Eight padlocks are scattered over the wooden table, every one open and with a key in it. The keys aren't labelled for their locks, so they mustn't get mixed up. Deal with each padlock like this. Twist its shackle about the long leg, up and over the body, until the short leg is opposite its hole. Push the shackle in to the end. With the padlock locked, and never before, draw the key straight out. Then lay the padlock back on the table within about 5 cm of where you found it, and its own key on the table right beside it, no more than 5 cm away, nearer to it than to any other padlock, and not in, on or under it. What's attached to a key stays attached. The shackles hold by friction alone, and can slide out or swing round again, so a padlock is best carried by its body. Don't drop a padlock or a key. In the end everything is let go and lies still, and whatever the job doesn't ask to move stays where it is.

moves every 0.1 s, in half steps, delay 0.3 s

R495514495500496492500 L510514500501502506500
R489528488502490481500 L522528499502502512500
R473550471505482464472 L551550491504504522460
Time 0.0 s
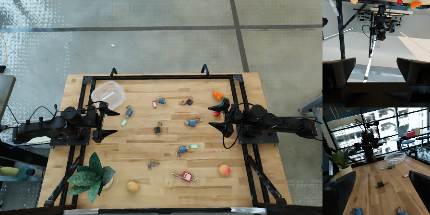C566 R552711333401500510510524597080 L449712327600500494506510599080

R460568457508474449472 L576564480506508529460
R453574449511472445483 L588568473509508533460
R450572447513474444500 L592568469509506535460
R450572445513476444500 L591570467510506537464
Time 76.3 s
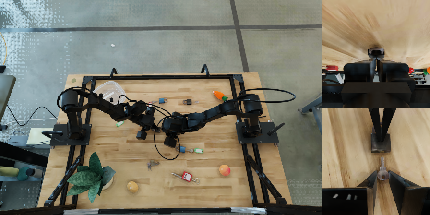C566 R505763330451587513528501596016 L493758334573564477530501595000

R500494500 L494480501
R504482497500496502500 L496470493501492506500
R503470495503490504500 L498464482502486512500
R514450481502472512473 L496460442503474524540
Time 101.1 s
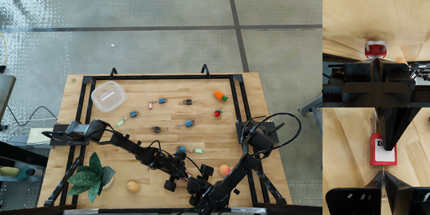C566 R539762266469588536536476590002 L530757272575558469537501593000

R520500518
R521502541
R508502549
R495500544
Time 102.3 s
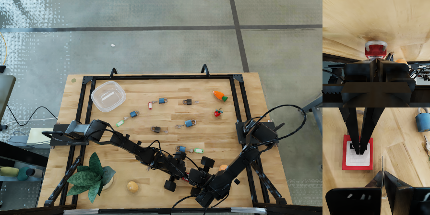C566 R540762275469588535536477590002 L530757272575558469537501593000

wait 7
R500500500500500500514 L500496502
R500500500500500500513 L500488500
R500496500500500500510 L496482501
R500494500 L495478503
R502478502499496504500 L494464501
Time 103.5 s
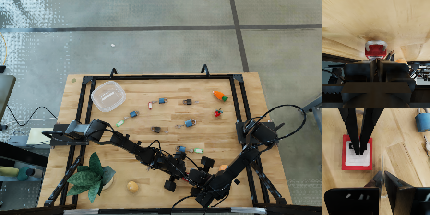C566 R540762276469588535536477590008 L530757272575558469537501593000

R502464500497490507500 L496450503502500502500
R511432504493476516537 L487418505504500511540
R518408507489464525537 L475392509508500517540
R540406514483460528525 L451392520508500517540
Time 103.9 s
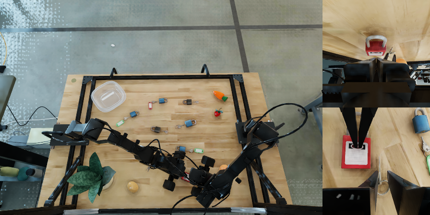C566 R540759276467588534535478591013 L529753272574560470537501593000

R557418521483460526506 L430410529508500517521
R570458524484464522500 L421458533506500517508
R573490526486468519500 L421488531505500515500
R553508520488478513500 L443506522504500509500
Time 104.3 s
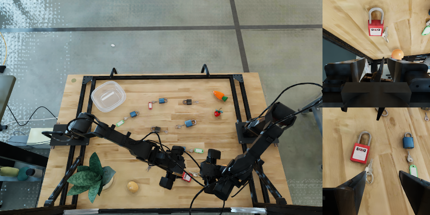C566 R546742278447583516515490598049 L522735275566570473537501593045

R533510511491486508500 L466506513503500505500
R513506505496494503500 L489500506
R505502503 L498494502
L502492500
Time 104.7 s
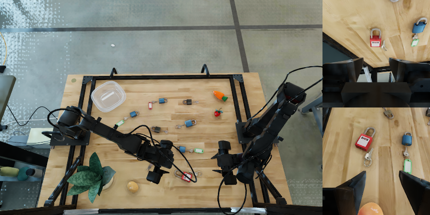C566 R559740282436577497496500600049 L508734281558578476536502593049

L502490500
L502490500
L502492500
L502494500
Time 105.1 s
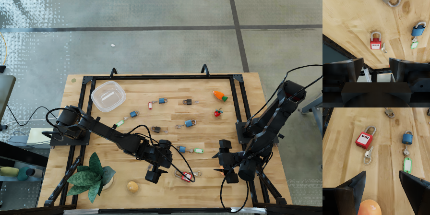C566 R560740282436577496495501600049 L507734281558578476536502593049

hold
hold
hold
hold
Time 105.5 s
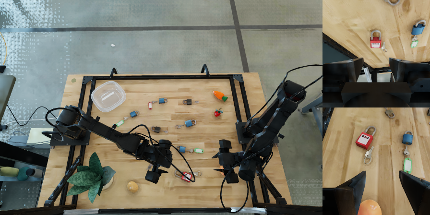C566 R560740282436577496495501600049 L507733281558578476536501593049

hold
hold
hold
hold
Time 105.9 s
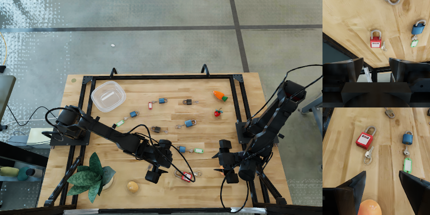C566 R560740282436577496494501600049 L507733281558578476536501593049

hold
hold
hold
hold
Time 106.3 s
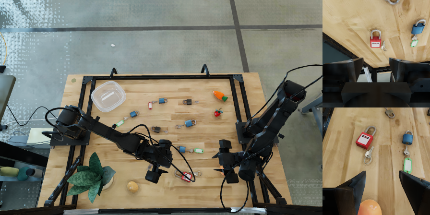C566 R560740282436577496494501600049 L507733281558578476536501593049

hold
hold
hold
hold
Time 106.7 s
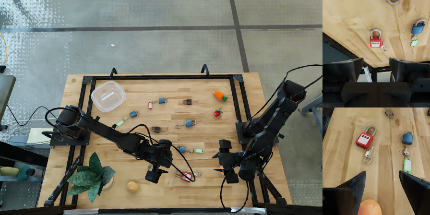C566 R560740282436577496494501600049 L507733281558578476536501593049

done
